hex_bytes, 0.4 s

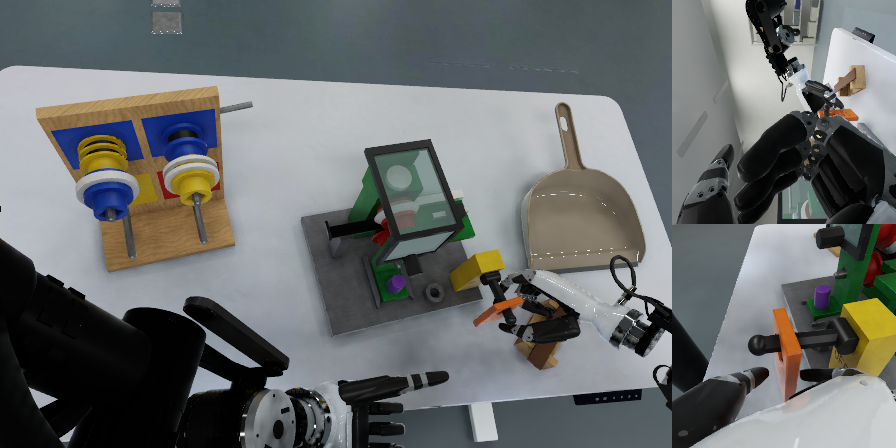R 376 687 179, -87 48 -10, -8 8 99, 28, tips -33 99 196, -38 152 215, -44 110 161, -64 116 153, -85 122 146. L 201 557 61, 90 0 43, 0 100 0, 91, tips 37 83 190, 38 201 199, 46 120 151, 68 124 144, 89 128 137. Camera 762, 16 90 40, 98 -18 0

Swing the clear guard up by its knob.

80480568F800800800A64800800800800800800800800800800800800800800800800800800800800800002800800800800800800800800800800800800800800800
